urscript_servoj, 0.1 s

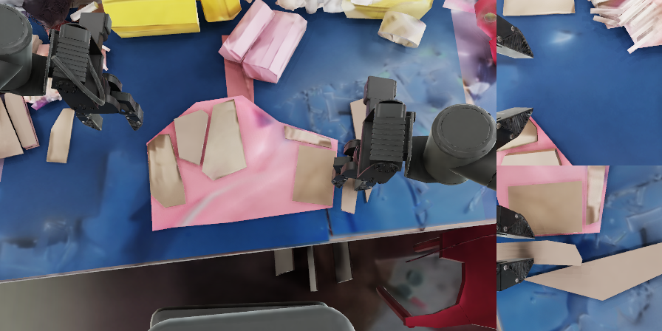R joints -80 -62 97 -115 -159 23 -74, 364 -211 48, 0 0 -100, -18 -98 0, 27. L joints -87 43 -97 -71 156 60 64, 481 249 54, 0 -1 -100, 0 -100 1, 66. Camera 149 1 854, 29 -1 -96, 0 -100 1
servoj([-1.4005, -1.0747, 1.6868, -2.0000, -2.7803, 0.3940, -1.2831]) # right
rq_move(191) # right
servoj([-1.5108, 0.7563, -1.6847, -1.2351, 2.7154, 1.0546, 1.1193]) # left
rq_move(100) # left

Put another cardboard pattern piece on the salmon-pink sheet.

servoj([-1.3779, -0.9923, 1.6643, -2.0019, -2.7882, 0.3303, -1.3063]) # right
rq_move(216) # right
servoj([-1.5181, 0.7774, -1.6746, -1.1469, 2.6435, 1.1590, 1.0420]) # left
rq_move(99) # left
